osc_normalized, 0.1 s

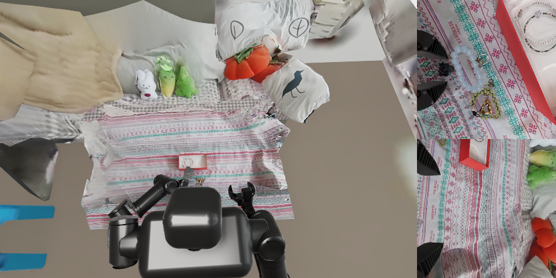R 277 -230 165, 83 12 -54, 14 -99 -1, 94. L 282 80 26, 15 -7 -99, -43 -91 0, 35. Camera 17 -37 1486, 38 -2 -92, -5 -100 0

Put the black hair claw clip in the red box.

[0.000, 0.000, 0.000, 0.000, 0.000, 0.000, -1.00, -0.003, -0.004, 0.002, 0.000, 0.000, 0.000, 0.83]
